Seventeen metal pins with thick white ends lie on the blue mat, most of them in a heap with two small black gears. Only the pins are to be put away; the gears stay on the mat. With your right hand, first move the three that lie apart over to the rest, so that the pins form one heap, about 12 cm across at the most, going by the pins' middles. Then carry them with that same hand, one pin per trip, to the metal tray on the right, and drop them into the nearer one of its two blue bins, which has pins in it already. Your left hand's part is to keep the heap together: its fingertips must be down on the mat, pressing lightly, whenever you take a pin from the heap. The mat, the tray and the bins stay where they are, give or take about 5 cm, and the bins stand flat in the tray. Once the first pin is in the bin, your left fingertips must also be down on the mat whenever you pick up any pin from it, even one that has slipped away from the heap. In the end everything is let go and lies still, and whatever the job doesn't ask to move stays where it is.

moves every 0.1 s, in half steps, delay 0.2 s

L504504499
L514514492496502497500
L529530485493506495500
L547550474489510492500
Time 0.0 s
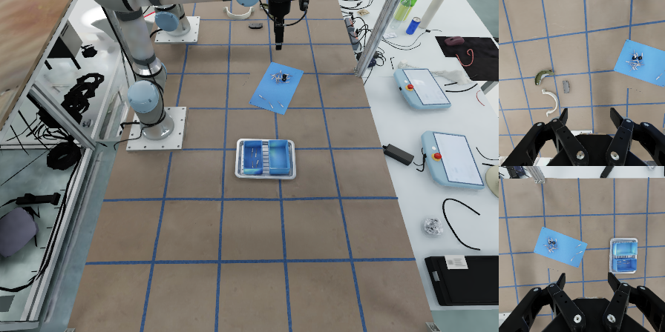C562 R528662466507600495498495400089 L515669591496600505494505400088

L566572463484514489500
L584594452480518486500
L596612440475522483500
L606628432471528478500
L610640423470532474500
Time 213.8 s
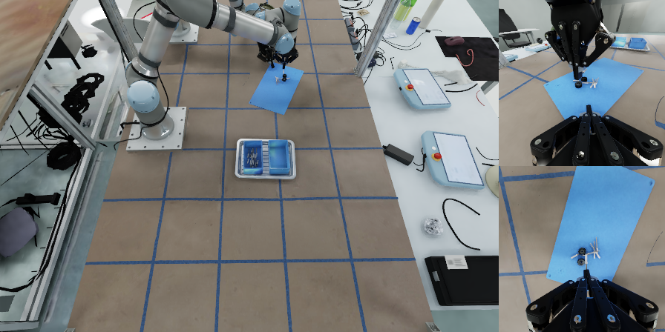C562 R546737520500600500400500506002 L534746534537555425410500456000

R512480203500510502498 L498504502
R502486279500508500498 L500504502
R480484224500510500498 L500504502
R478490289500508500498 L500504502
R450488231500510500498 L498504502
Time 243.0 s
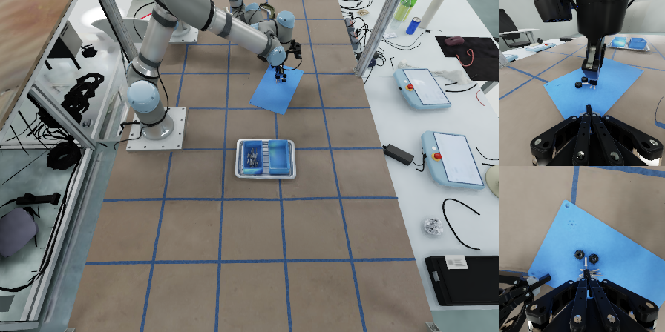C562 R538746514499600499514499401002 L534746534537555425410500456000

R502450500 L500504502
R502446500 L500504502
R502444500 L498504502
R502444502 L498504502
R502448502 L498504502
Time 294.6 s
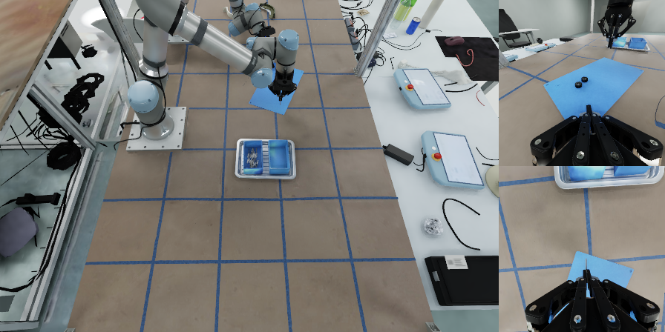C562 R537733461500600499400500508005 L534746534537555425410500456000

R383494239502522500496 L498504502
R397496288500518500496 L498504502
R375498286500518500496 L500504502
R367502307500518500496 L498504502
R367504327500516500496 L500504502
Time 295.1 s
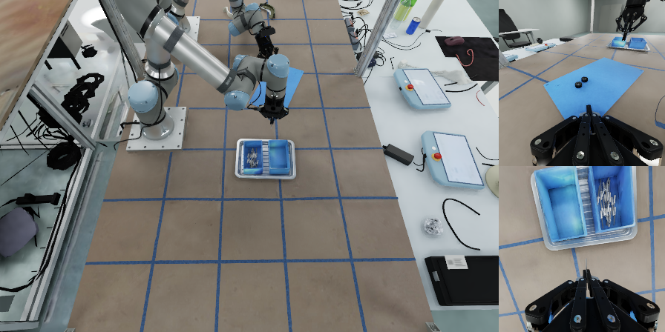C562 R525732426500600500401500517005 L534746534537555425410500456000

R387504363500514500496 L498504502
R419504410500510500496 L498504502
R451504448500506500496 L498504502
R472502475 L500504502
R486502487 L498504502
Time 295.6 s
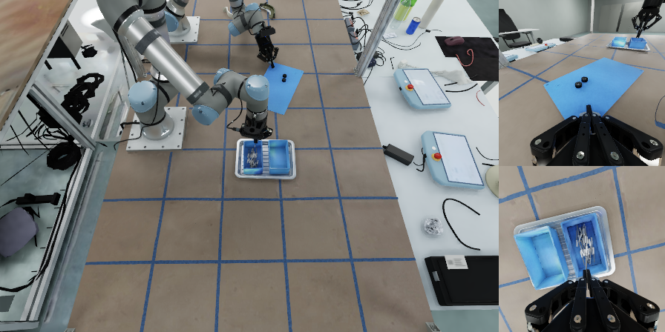C562 R507732402500600500403500525005 L534746534537555425410500456000

R493502495 L498504502
R496502497 L498504502
L498504502
L498504502
L498504502
L498504502
L500504502
L498504502
L498504502
L498504502
R500512500 L498504502
R500522500 L498504502
R500532500 L500504502
R500536500 L498504502
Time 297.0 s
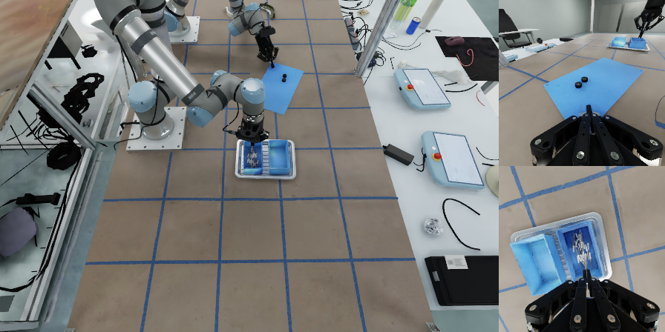C562 R506733400500600500403500525005 L534746534537555425410500456000

R500536500 L498504502
R500532500 L498504502
R500526500500500500514 L498504502
R500520500500500500514 L498504502
R500502500500500500514 L498504502
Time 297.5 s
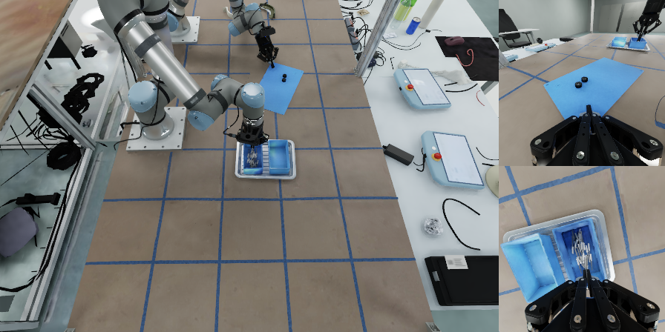C562 R506737400500600500403500525005 L534746534537555425410500456000

R500484500500500500514 L500504502
R500470500 L500504502
R500458500 L498504502
R502454500 L498504502
R502464500 L498504502
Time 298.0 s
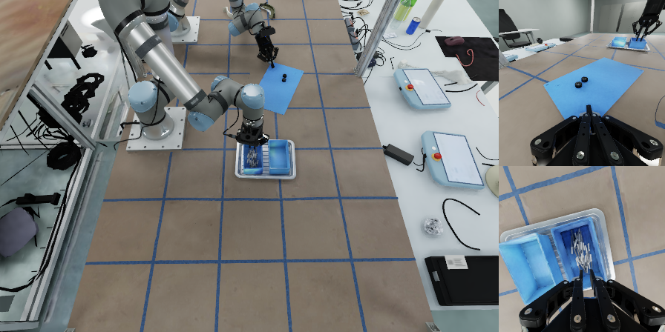C562 R505737400500600500403500525019 L534746534537555425410500456000

R502474500 L498504502
R502484500 L498504502
R500490500 L498504502
R500494500 L498504502
L498504502
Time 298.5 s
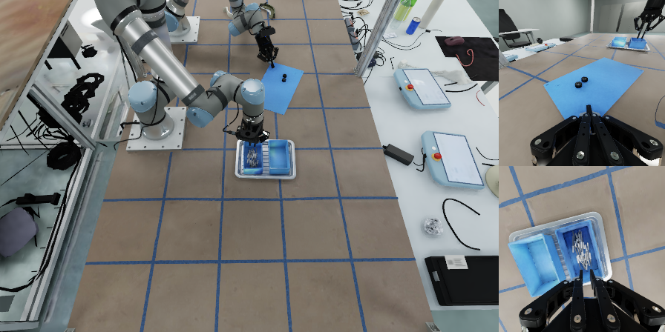C562 R505733400500600500403500525019 L534746534537555425410500456000

L500504502
L500504502
L498504502
L498504502
L498504502
L498504502
L498504502
L498504502
R500490500502500502540 L498492502
R500478500500500502540 L498480502
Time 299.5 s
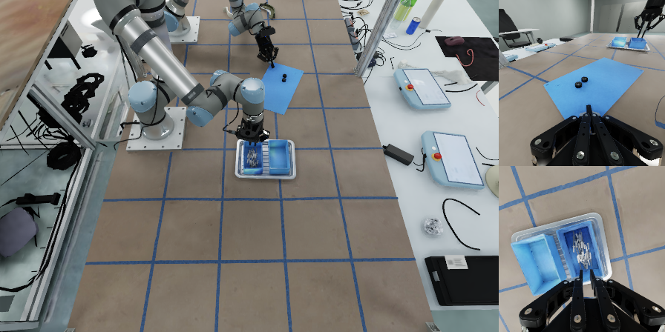C562 R506732400500600500403500525019 L534746534537555425410500456000

R500478500500500502540 L500480502
R502466498500500500540 L497470506500500500540
R502460498500500500540 L496466511500500500540
R502454498500500500538 L493462515500500500540
R502450500500500500531 L490458519500500500540
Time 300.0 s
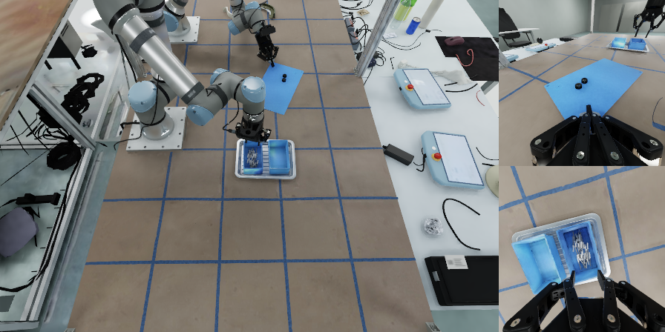C562 R505730400499600500403499525055 L533744535536556426410500456000

R500448500500500498530 L490456521500500500540
R500446500500500498515 L488454520500500500540
R500458500 L491464517500500500540
R500470498 L494474511500500500540
R502480498 L497486508500500500540
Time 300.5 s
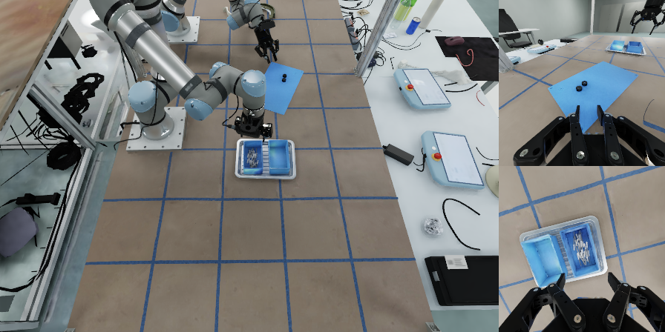C562 R505723400499600500403499525089 L532738537536556426410499456043

R502488498 L497492504500500500528
R502492498 L498496502500500500513
R502496498 L498496502500500500508
hold
hold
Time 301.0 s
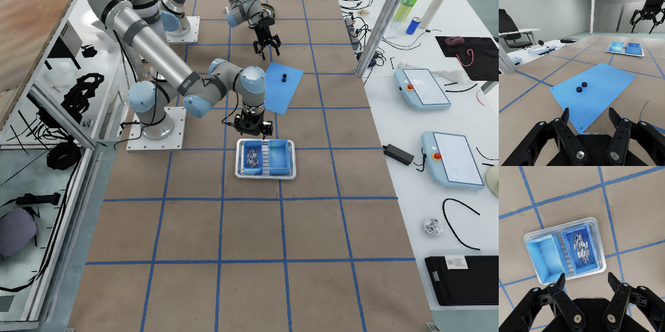C562 R506720400500600500403500525089 L532736538536556426410499456087

hold
hold
hold
hold
hold
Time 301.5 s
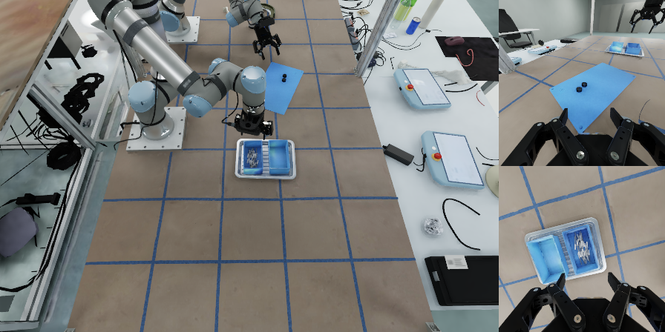C562 R506720400500600500403500525089 L532736538536556426410499456088

hold
hold
hold
hold
hold
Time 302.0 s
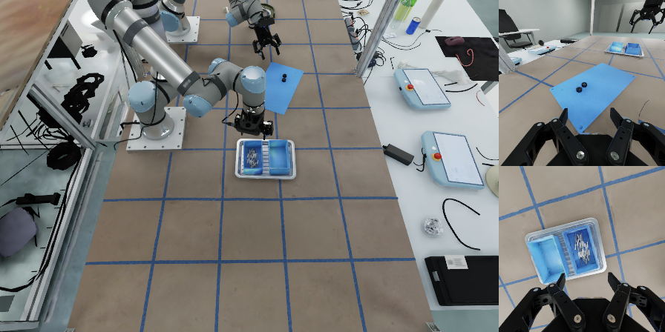C562 R506720400500600500403500525089 L532736538536556426410499456088

hold
hold
hold
hold
hold
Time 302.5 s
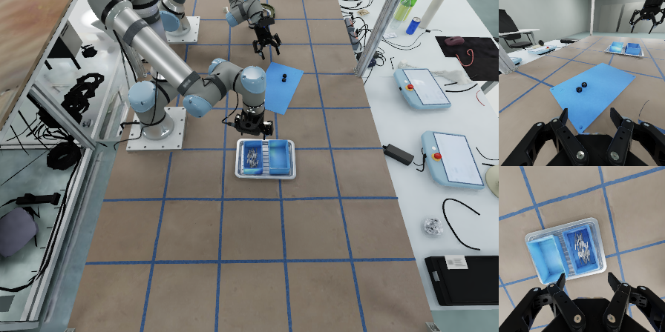C562 R506720400500600500403500525089 L532736538536556426410499456088

done
